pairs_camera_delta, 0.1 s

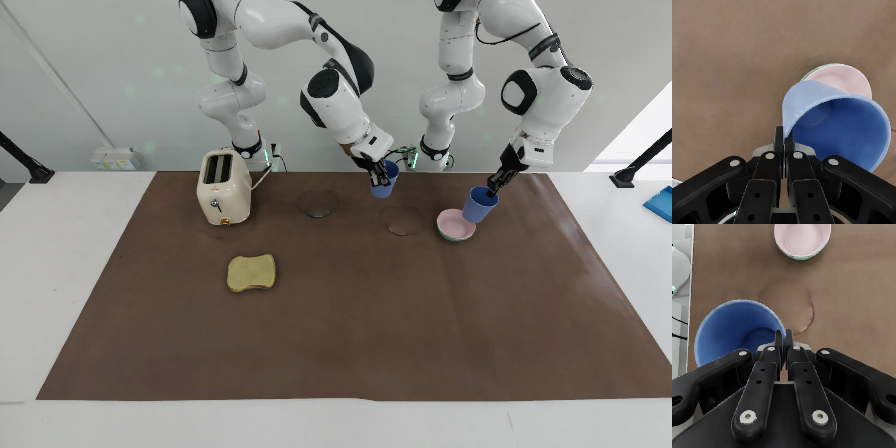R 142 -120 801, 50 43 75, -2 87 -49, 5. L 470 -94 851, -8 62 78, -84 38 -39, 3. Camera 790, 1 -59 -81

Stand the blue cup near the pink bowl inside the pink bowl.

R: rotation rx=-0.1 ry=+0.0 rz=-0.1 grip=-5 | L: position x=-26 y=-1 z=+1 rotation rx=-0.5 ry=-3.3 rz=-4.5 grip=-3
